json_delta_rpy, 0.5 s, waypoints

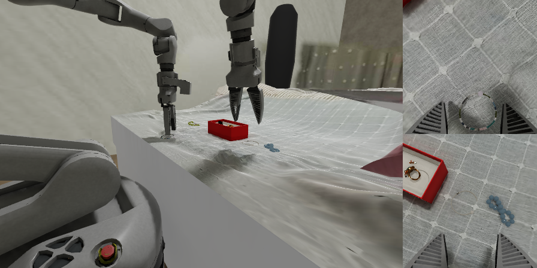R 609 -202 114, 28 10 -96, 35 -94 0, 73. L 467 101 36, 2 -1 -100, -66 -75 -1, 77. Camera 119 -655 221, 54 81 -24, 83 -56 0

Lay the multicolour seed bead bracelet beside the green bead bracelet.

{"right": {"position": {"x": 0.1, "y": 0.2, "z": 0.1}, "rotation": {"roll": 0.1, "pitch": 0.0, "yaw": 0.0}}, "left": {"position": {"x": -12.4, "y": 4.1, "z": -4.2}, "rotation": {"roll": 0.2, "pitch": 1.0, "yaw": 0.7}, "grip": 0.65}}
